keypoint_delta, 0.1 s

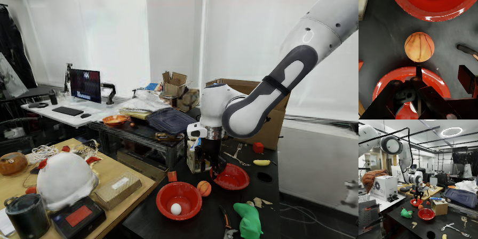R 119 427 516, 1 100 0, 64 0 -77, 55. Camera 563, 0 36 93, 100 -1 0

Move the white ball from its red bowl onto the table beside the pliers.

R461509491490500498505500499
